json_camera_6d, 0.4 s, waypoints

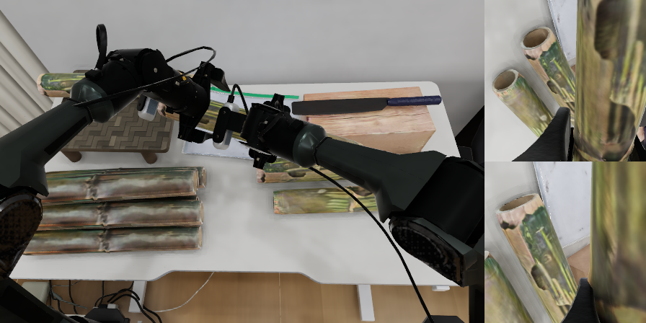R 60 -61 721, 14 -6 99, 28 -96 -9, 62. L -53 -99 679, 44 13 89, 30 -95 -1, 88. Camera 855, -6 -48 -88
{"right": {"position": [0.060, -0.061, 0.721], "rotation": [-0.950, -0.289, 0.120, 0.279, -0.956, -0.095], "gripper": 0.062}, "left": {"position": [-0.053, -0.099, 0.679], "rotation": [-0.849, -0.271, 0.454, 0.299, -0.954, -0.012], "gripper": 0.088}}

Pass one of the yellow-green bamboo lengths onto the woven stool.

{"right": {"position": [0.060, -0.061, 0.721], "rotation": [-0.950, -0.289, 0.120, 0.279, -0.956, -0.095], "gripper": 0.045}, "left": {"position": [-0.023, -0.085, 0.747], "rotation": [-0.849, -0.272, 0.454, 0.301, -0.954, -0.008], "gripper": 0.088}}
